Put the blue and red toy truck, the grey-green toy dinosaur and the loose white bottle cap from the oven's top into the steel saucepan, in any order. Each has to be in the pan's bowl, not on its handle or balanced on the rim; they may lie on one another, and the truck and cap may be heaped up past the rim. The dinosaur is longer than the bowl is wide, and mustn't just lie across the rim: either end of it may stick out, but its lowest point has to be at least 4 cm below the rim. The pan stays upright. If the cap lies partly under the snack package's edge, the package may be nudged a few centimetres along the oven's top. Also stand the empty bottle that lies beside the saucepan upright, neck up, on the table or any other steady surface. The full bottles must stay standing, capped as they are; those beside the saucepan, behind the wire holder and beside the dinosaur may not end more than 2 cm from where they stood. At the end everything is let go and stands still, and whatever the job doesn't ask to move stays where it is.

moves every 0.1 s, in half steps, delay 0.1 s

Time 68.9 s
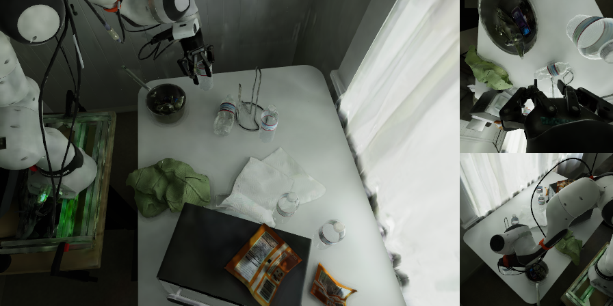C563 R478704425519590460573514567055e404580370

R573518540500538506500
R577518542502542506500
R567512540502538506500
R572516543502542506505
R575520546502548506505
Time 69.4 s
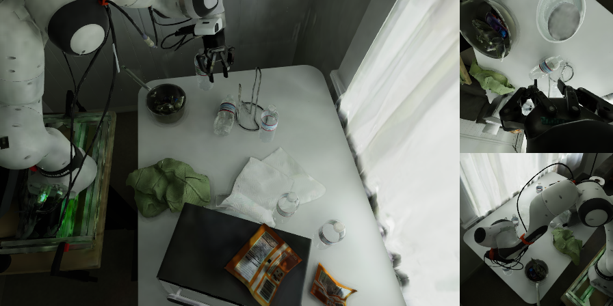C563 R491707429508590456586516548055e418591376

R569526551502554506500
R562534555502556506500
R545542557501556507500
R532546557502558506500
R523546554502556506500
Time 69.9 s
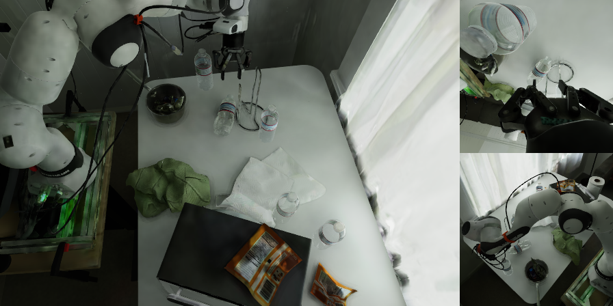C563 R500713435491589455597518518060e429608385

R520542549504552505500
R517530541504540505500
R515522532505532503500
R511516525504524502500
R510510520504520502500
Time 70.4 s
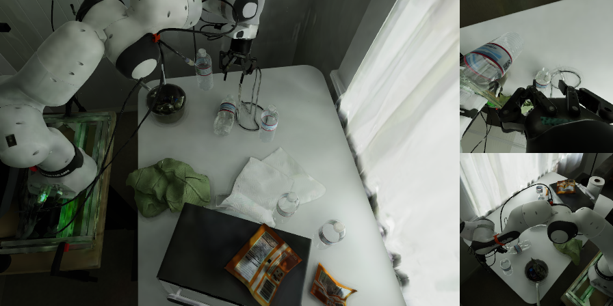C563 R502723440478588458598520492060e434624391

R507508517504518502500
R506502516506514500500
R505502514506512500500
R504500510507510502500
R502502509507508502500
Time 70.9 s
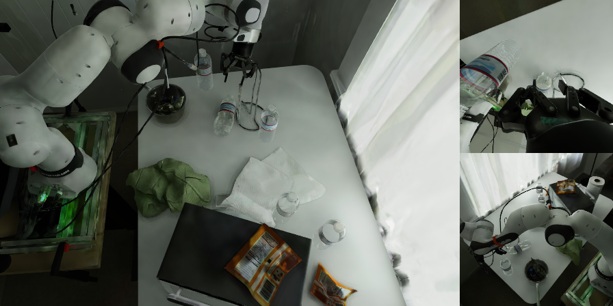C563 R502727441475588459597520485060e435630393

R504498507506506500500
R505494509506506500500
R506490510506504500500
R508488512507504499500
R508488512507504499500
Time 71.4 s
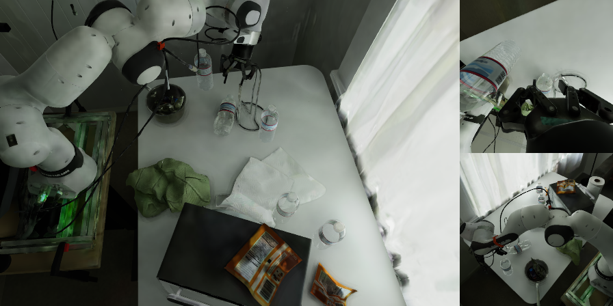C563 R502728441474587459596521483060e435630393

R506488510507504499500
R508488512507504499500
R508488512507504499500
R508488512507504499500
R508486512507504499500
R506488510507504499500
R508488509506504500500
R507490508506502500500
R507490508
R504492507
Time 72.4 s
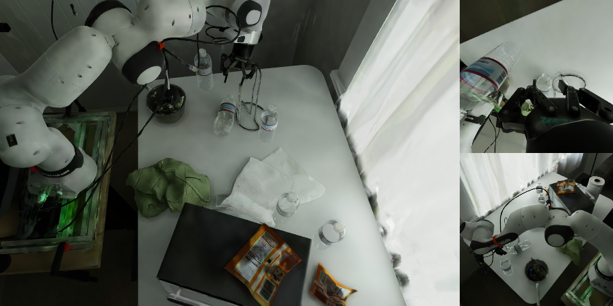C563 R502728441474588460596521483060e435631393

R504492507
R504492507
R504492507
R504492507
R504492507
R504492505
R504494502
R503496500
hold
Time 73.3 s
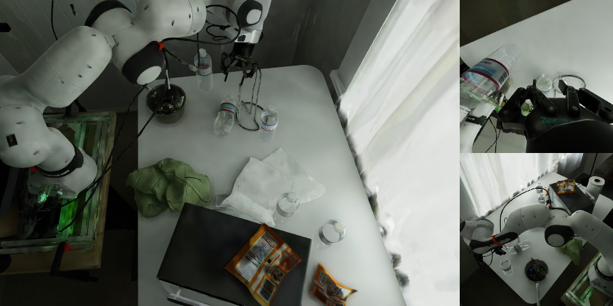C563 R502727442473588462596521482060e435631393

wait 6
R500508494
R499516490
R493540480
R485560471
R478570466
R474570464
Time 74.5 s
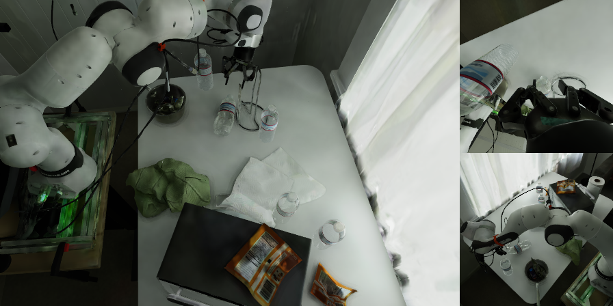C563 R503732441474589463596521482060e436631392

R475556469
R476542476
R480526483
R482514486
R486504491499502498460
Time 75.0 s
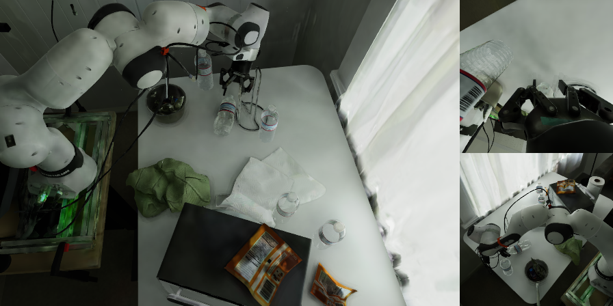C563 R501742436473589463596522483060e437631390

R488500492499502498460
R488496492499502498460
R488496492499502498460
R486496493499502498462
R486498493499502498472
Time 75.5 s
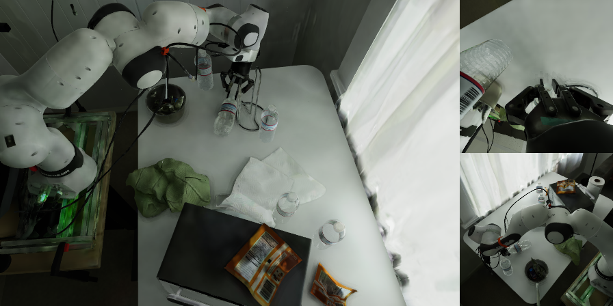C563 R500742436473589463596522483026e437630390

R488498495497502500476
R488498495497502500476
R488498495497502500477
R488498495
R488498495
R488498495
R489498494
R490484495
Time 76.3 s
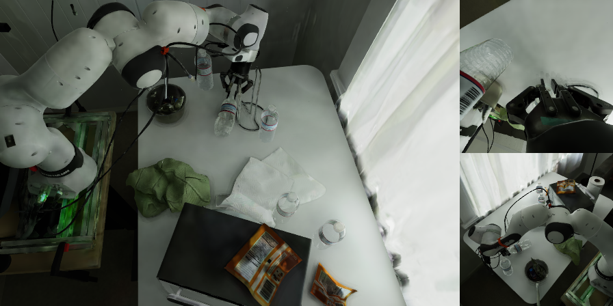C563 R500743436473589463596522483023e437629389

R495470497
R499438498
R499412498
R495414497e479446497
R492424497e480452499
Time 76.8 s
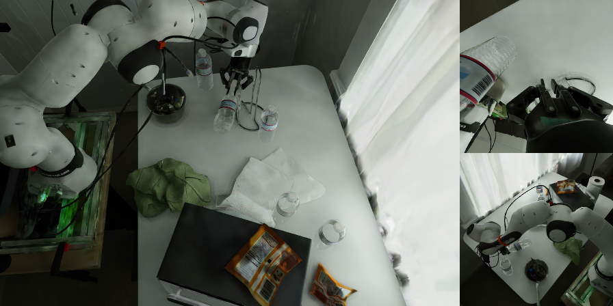C563 R500735436474589463596521482023e436625389

R492454494
R492478494
R492494494
R493502495
R495500497
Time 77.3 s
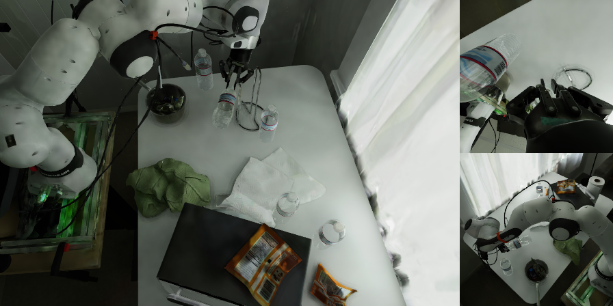C563 R499727436474589463596520480023e434620388

R496498498
hold
hold
hold
hold
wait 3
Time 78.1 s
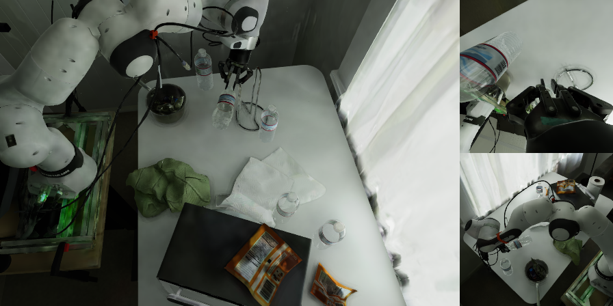C563 R499727435473589462596521482023e434620389

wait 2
R504500502
R504500502
R504502502
R498494501504500499490
R493486498509500498490
R479466489521500497490
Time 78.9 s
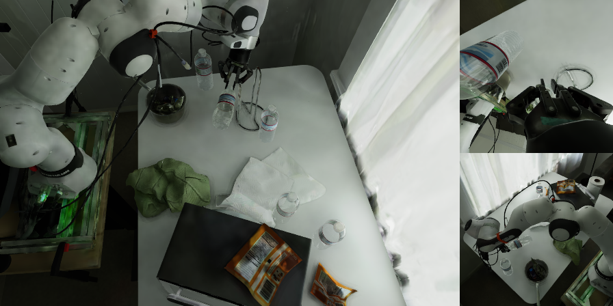C563 R498727435473589462596522483023e433618388

R467448481533500495490
R451424466544502493490
R433406455552502492490
R421396447554500492490
R412396442553500491490
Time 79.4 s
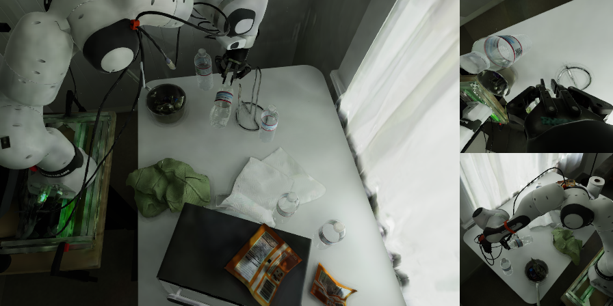C563 R496715434474595484596524487023e427601376

R410404443553500488490
R414414445552500486490
R426436446551500485490
R440454447551500485490
R457478448548500485490
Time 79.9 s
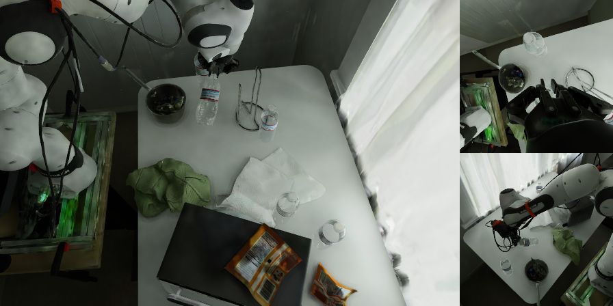C563 R484697427476595521597525496023e407579360

R471494451548502485490
R479502455549502486490
R484506458549502486490
R487506458548502487490
R487506458548502487490
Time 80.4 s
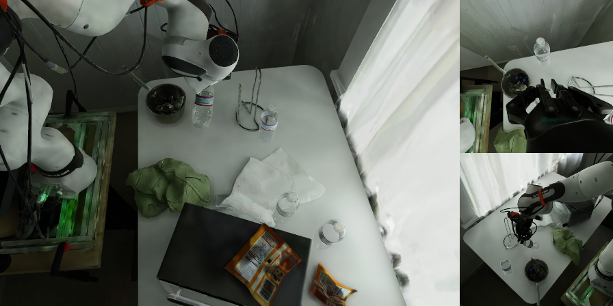C563 R479693420482582555598519503023e395574355

R484502461547500490490
R481500463549500492490
R481500463550500493490
R483502462551498495490
R485516465546498497490
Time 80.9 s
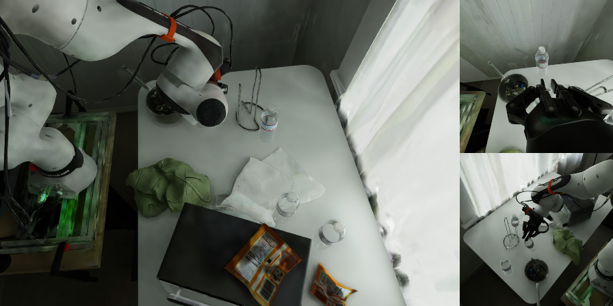C563 R478692412488560579599510507023e396574351

R489528467541498498490
R491540478528498502490
R492546488518498503490
R495542497511498504490
R497530503507498505490
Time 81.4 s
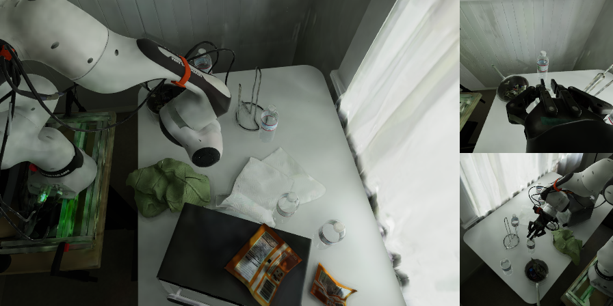C563 R476695406490543590599505509023e403577345

R500524506
R503522503
R503526503
R503526503
R503528503
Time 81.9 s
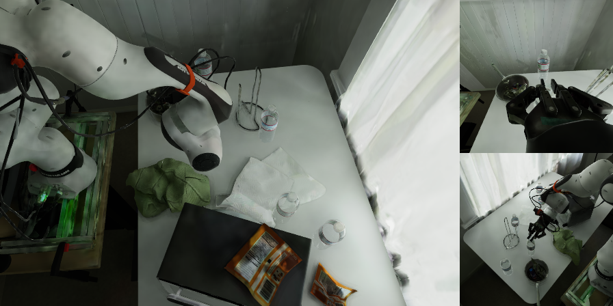C563 R476698406489541591599505509023e406578344

R504528502
R504524502
R504520502
R504518502
R504516502
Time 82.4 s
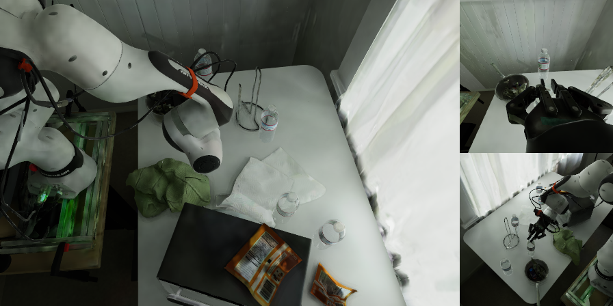C563 R475700406489540591599505510023e408579344

R504516502
R504516502
R504516502
R503514500
R503510500
R500506500
